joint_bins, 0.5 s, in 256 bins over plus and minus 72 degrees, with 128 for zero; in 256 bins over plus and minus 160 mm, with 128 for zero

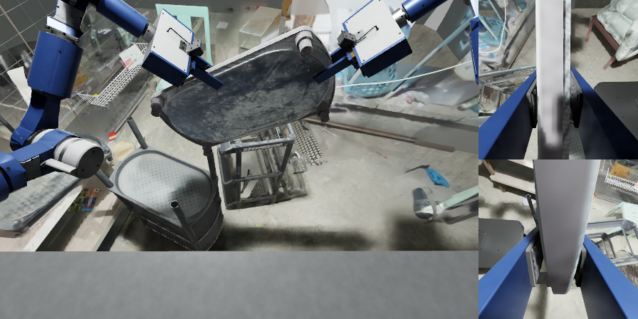R joints -21 68 69 -53 74 106 -74, 617 -204 1166, 6 67 -74, 100 2 9, 22. L joints -148 -101 107 -70 -50 97 50, 614 53 1150, 7 -73 -68, -100 -1 -8, 22. Torso joints 614. Base. Camera 117 -1 1512, 57 -1 -82, 0 -100 1

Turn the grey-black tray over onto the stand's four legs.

95 114 132 47 130 104 150 0 162 139 135 58 142 130 132 1 128 128 128 128
